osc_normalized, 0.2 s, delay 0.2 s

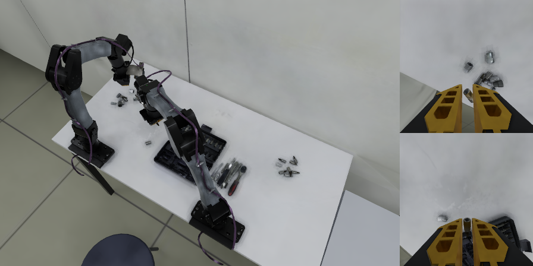R 220 122 81, 8 15 -99, 91 -41 1, 11. L 332 367 85, 13 2 -99, -85 -51 -13, 13. Camera -239 -376 1035, 45 27 -85, 51 -86 0

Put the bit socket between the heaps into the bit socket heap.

[0.124, -0.346, -0.002, -0.013, 0.007, -0.035, 1.00, -0.017, 0.001, -0.160, -0.009, 0.048, -0.030, 1.00]
